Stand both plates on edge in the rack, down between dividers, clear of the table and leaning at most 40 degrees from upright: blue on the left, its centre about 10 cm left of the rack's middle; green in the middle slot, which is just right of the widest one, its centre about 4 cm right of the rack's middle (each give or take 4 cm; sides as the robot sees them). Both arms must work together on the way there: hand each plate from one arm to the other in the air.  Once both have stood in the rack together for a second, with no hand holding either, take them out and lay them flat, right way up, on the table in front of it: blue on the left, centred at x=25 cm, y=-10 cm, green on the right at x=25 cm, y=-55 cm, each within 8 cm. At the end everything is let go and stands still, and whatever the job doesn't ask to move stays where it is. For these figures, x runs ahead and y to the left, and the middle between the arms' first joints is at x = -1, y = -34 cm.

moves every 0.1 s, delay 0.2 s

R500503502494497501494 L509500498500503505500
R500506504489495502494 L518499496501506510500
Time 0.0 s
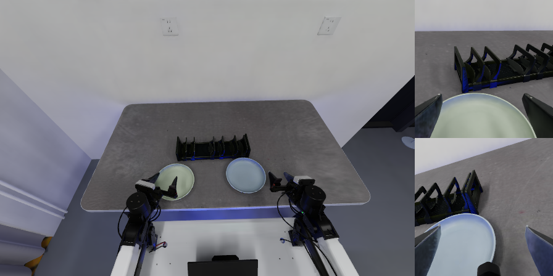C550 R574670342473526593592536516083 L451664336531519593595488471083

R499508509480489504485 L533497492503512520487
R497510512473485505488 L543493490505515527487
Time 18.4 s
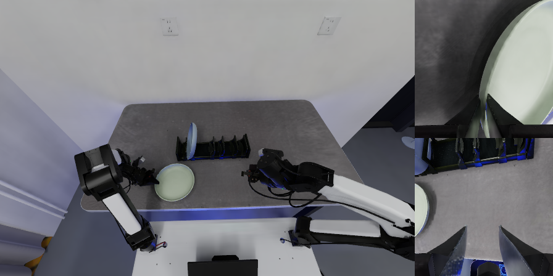C550 R538647329469577556594535505030 L432693343563577503577437505005

L535467478498500494495
L548472483498499490495
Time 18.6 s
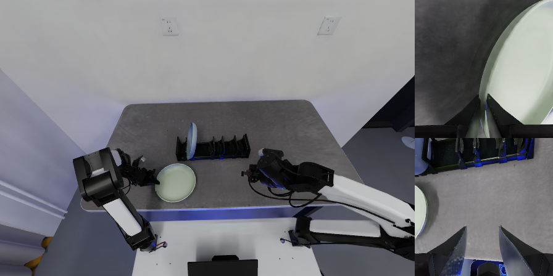C550 R538647329469577556594535505030 L437686338563578504578437504005

L563478489498498486495
L569480494498497484495
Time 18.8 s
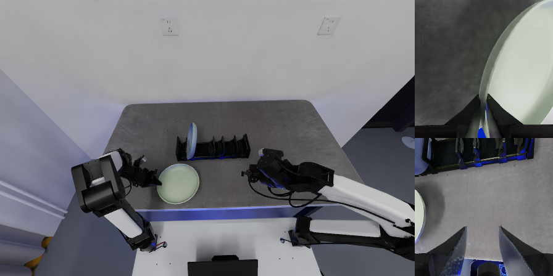C550 R538647329469577556594535505030 L444682336566575502575434504005

L572481497499496482495
L572480499499496482495
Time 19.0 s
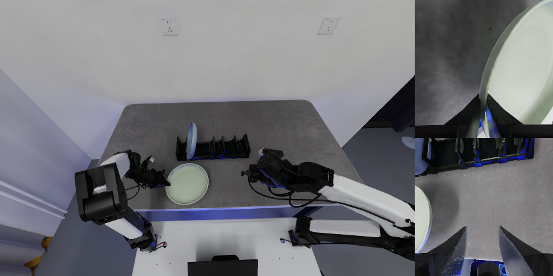C550 R538647329469577556594535505030 L457679334572569501569428505005

L571480500499496482495
L570480501499496483495
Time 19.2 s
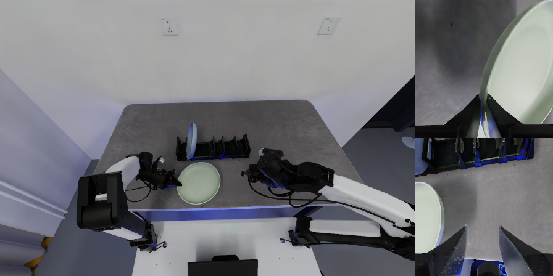C550 R538647329469577556594535505030 L470677333579562502562421506005

L554482503500496486495
L539484505500496489495
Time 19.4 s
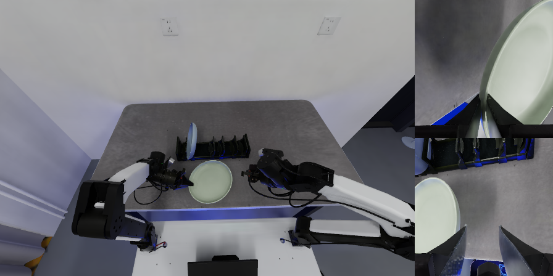C550 R538647329469577556594535505030 L486675332585553502552415508005

L520490505501497493495
L509493505501499496495
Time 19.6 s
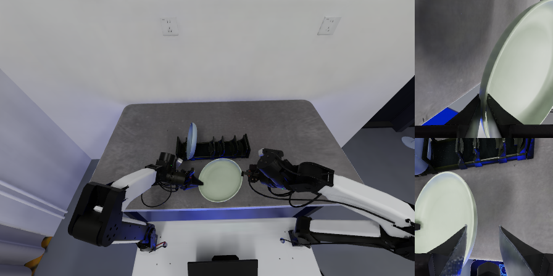C550 R538647329469577556594535505030 L491673332587549504548413510005

L503495504
L502496502
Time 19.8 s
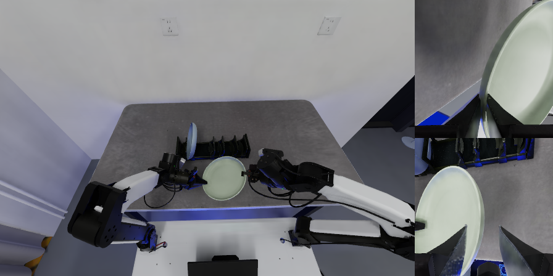C550 R538647329469577556594535505030 L492673333588547504547412511005

L502495502
L502495502
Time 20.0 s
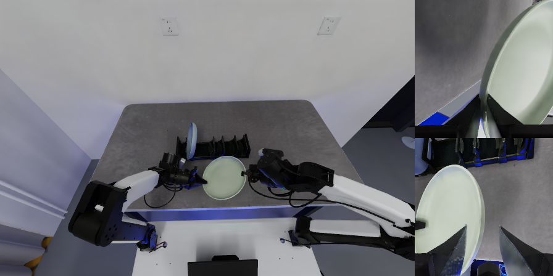C550 R538647329469577556594535505030 L492673333588547504547412511005

L502496502
L501497501
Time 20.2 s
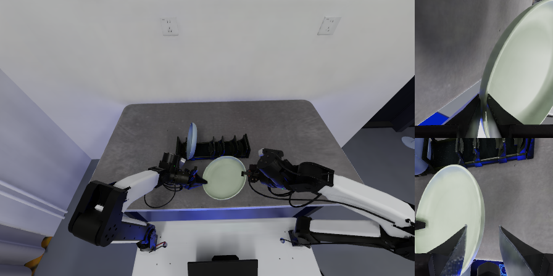C550 R538647329469577556594535505030 L493673333588547505546412510005

L500498501
hold
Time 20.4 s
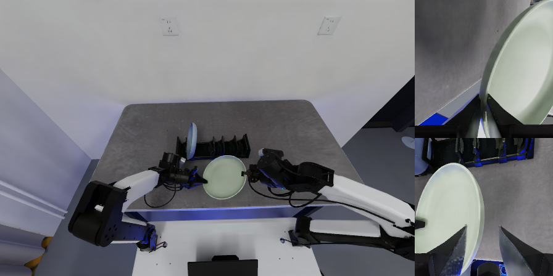C550 R538647329469577556594535505030 L493672333589546505545411509005

hold
hold
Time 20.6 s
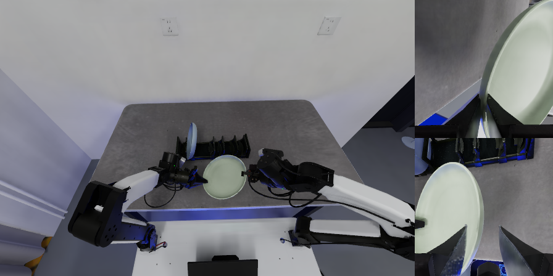C550 R538647329469577556594535505030 L493672333589546505545411509005

hold
R498506505501499500495
R495512509501499499495
R492519513501499499489
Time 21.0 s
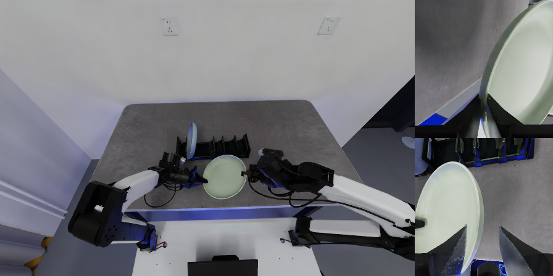C550 R538647329469576557594535505028 L493672333589546505545411509005

R490522515501498499491
R492517511500498500493
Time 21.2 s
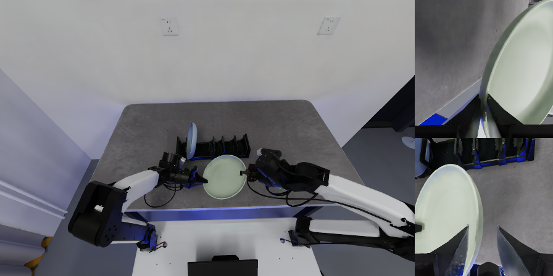C550 R537651332470576557594534504022 L493672333589546505545411509005

R494510507
R496504502500499501483
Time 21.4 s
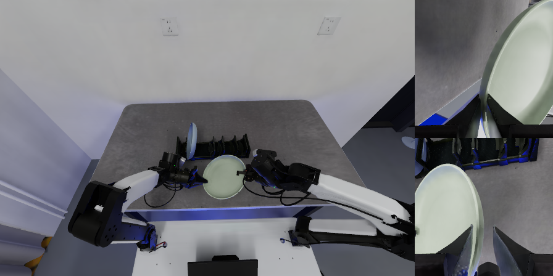C550 R536655335470576557594533505017 L493672333589546505545411509005

R498503500500499500484
R500502500500499499494
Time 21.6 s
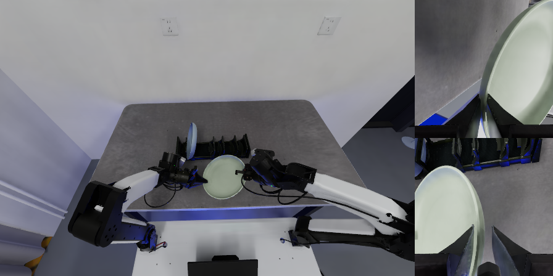C550 R535655335469576557594534505007 L493672333589546505545411509005

R500501500500499500494
R500501499500499500494
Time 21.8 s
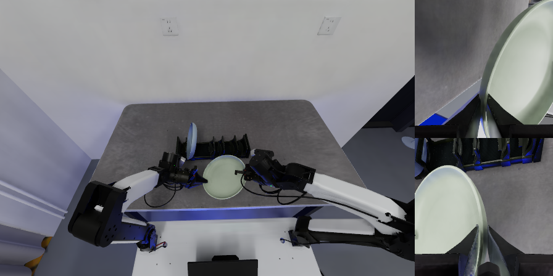C550 R535655335469576558594534505007 L493672333589546505545411509005

hold
hold
hold
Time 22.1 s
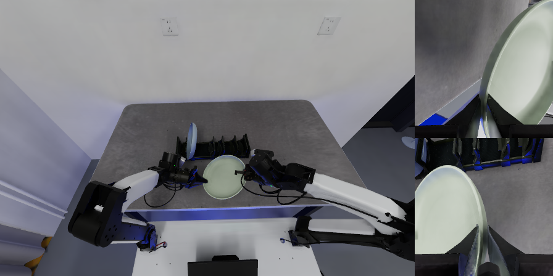C550 R535656335469576558594534505007 L493672333589546505545411509005

hold
L500500500500500501521
L500500500500500500521
L500501500500499501515
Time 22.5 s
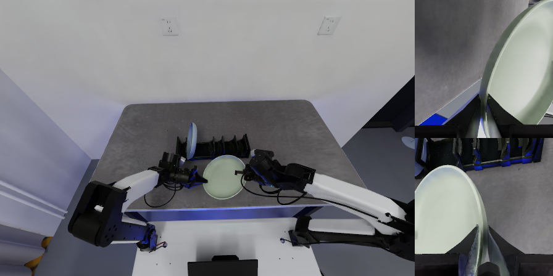C550 R535656335469576557594533506007 L493672333589546505545411509010

hold
L500502500
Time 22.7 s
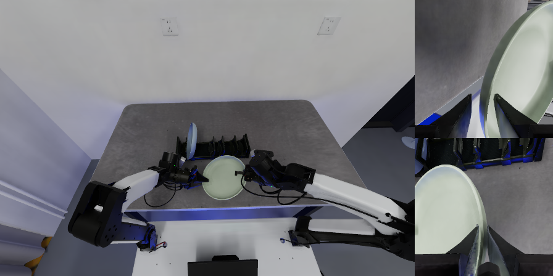C550 R535656335469576557594533507006 L493671333589545505545411509025

L499502501
hold
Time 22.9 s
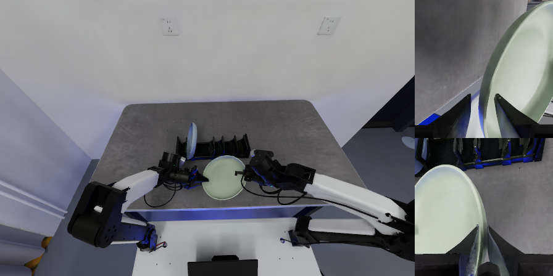C550 R535656335469576557594533507006 L493672333589546505545411509025

L493497500
L486493500
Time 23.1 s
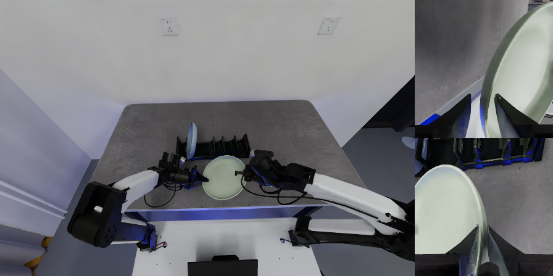C550 R535656335469576557594533507006 L493672333589546505545411509025

R501493509502502496494 L476488503505501501500
R501487517504504491494 L470484505510502502500
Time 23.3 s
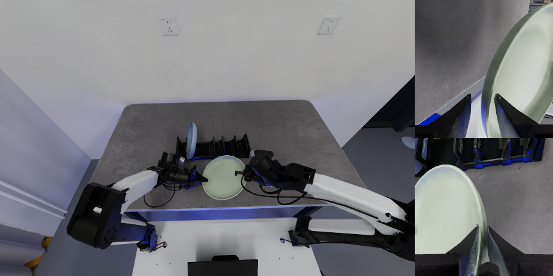C550 R535656335469576557594533506006 L489670334588547507546412509025

R504474533510508482494 L474487512519503506500
R507466545513511474494 L481492518527504509500
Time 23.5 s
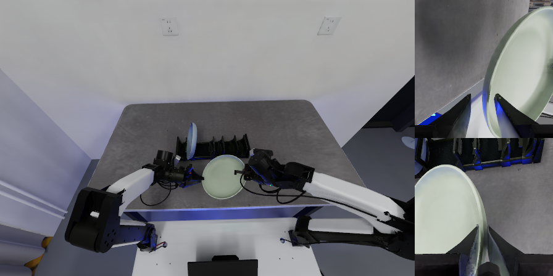C550 R534654338473576559595530505006 L485668335587548509547412505025

R506462552515512470494 L484496526533503511500
R505464552515512468494 L485496530536502512500
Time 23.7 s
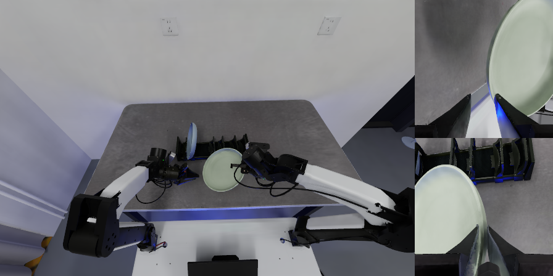C550 R534647346488574567599516501006 L481666338585551515552415491025

R497473552515513467494 L486495532537502512500
R489480552516513467494 L486496532536502512500
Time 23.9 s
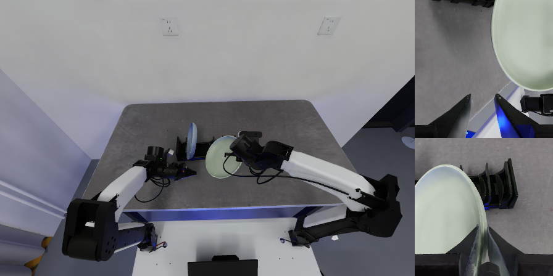C550 R533638359511564576599493492006 L477665344580553528560426469025

R483487550515513467494 L486495532536502513500
R480487548515512468494 L486494532537502513500
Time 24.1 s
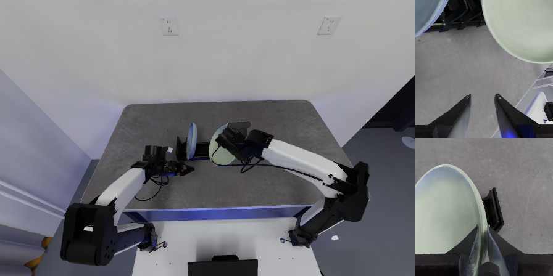C550 R528635370528553580595475483006 L475664350576552538565440453025

R486490535512510475494 L487493531536502512500
R494493523508507482494 L487493530535502512500
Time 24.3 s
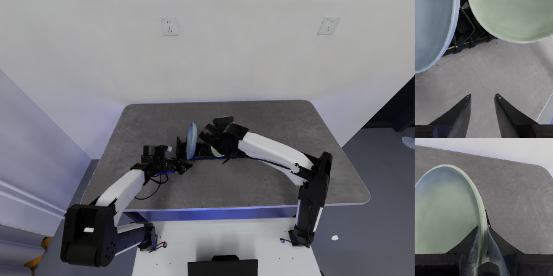C550 R524634377539542582590464476006 L473663354573550546568453444025

R501494510504504490494 L490493523527501509500
R503496504502502494494 L493494517519501506500
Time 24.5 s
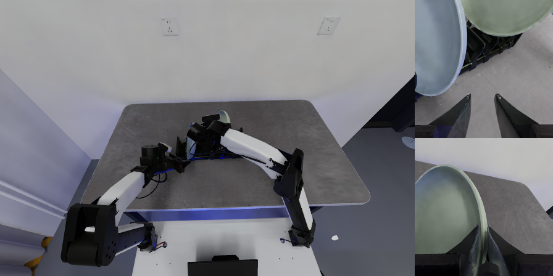C550 R522633382546533582585456470006 L471663359570545555570471435025

R503499500501501496494 L497496509510501503500
R502500501501501497494 L499498504505500501500
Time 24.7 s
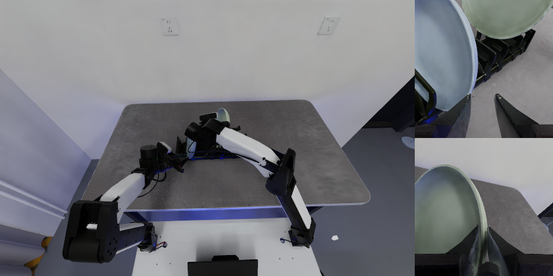C550 R522632383548531582583455468006 L469661362568541561571484431025

R502501501501501497494
R502501501501501497494
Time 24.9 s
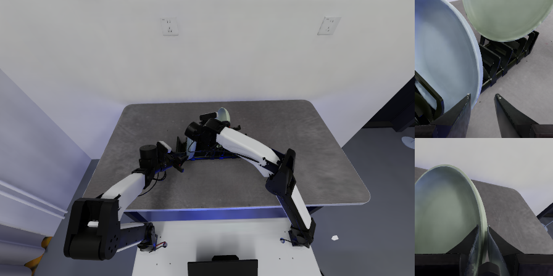C550 R522632383548531582583454468006 L469661362568539562571486431025

hold
hold
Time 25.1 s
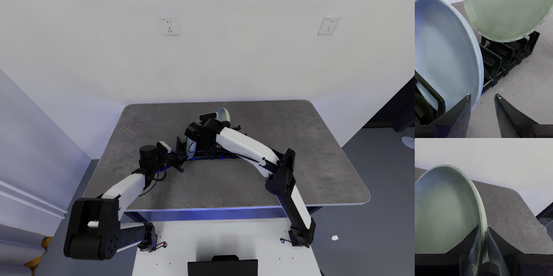C550 R522632383549529582582454467006 L469661363568539562571487431025

hold
hold
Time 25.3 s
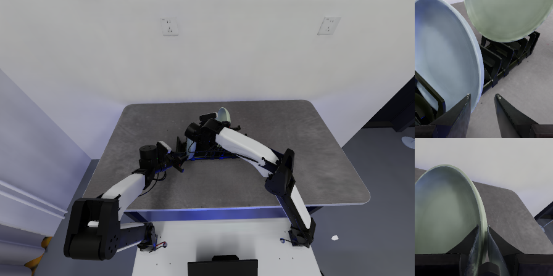C550 R522632383549529582582453467006 L469661363568539562571487431025

hold
R501503499501501500494
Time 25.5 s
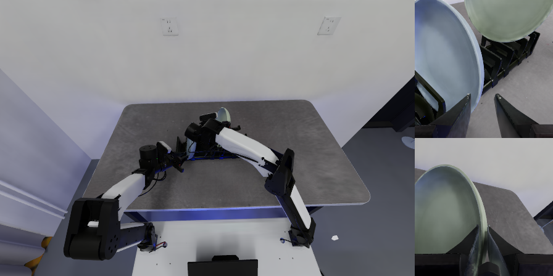C550 R523632383550529582582453467006 L469661363568539562571487431025

R502506499501502500494
R503513498502504499494
R504517498502505499494
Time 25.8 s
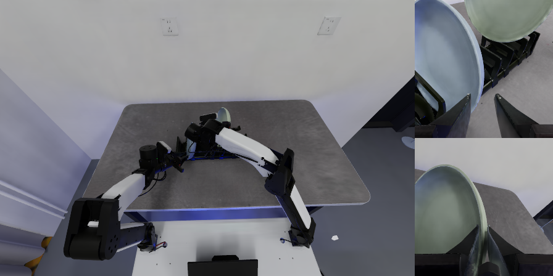C550 R523633383550528582582453466006 L469661363568539562571487431025

R502520498502504500494
R500520498
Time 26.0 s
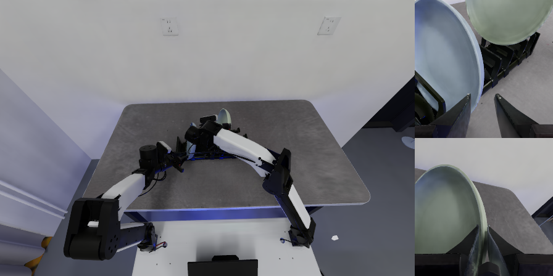C550 R523638382554526580579452462006 L469661363568539562571487431025

R498521499
R495522500
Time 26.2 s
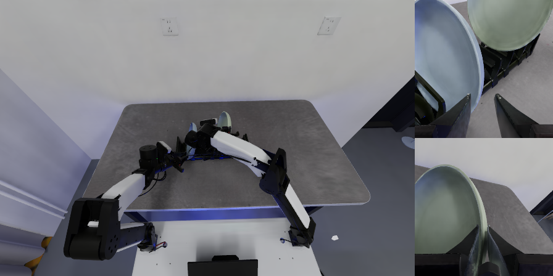C550 R524642382555526579579453461006 L469661363568539562571487431025

R494521500
R494522499
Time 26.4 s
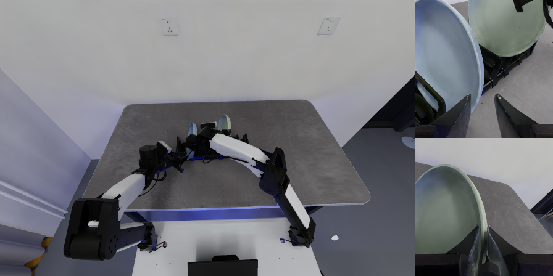C550 R523646382555526579579453460006 L469661363568539562571487431025

R496520499
R497518499500500502494
